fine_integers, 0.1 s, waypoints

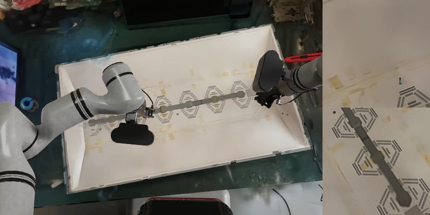R 378 -243 66, 7 20 -98, 94 -34 0, 9. L 326 116 58, 4 0 -100, 17 99 1, 13. Camera 152 14 867, 24 5 -97, 0 -100 -5
37817,-24279,6638,-24615,-17338,-2609,901,32615,11577,5835,2659,30865,34,1339

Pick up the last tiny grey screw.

37879,-24198,6693,-24563,-17304,-2684,734,31947,11536,5676,2714,30857,9,1336
